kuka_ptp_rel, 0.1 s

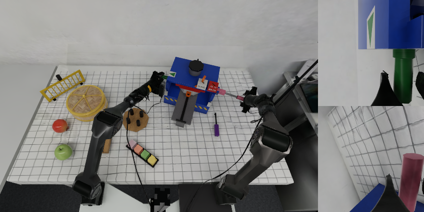R joints -26 105 -74 27 25 64, 455 -476 138, 64 -10 -76, -70 31 -64, 39. L joints -23 137 -103 38 -24 54, 601 -15 152, 79 -60 -16, -16 5 -98, 39. Camera -104 22 910, 55 -2 -84, 0 -100 2

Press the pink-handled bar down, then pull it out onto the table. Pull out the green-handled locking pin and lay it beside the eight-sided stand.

R: PTP_REL {A1 -0.06, A2 -0.11, A3 0.11, A4 0.09, A5 0.01, A6 -0.11}
R: GRIP(39.7)
L: GRIP(40.0)
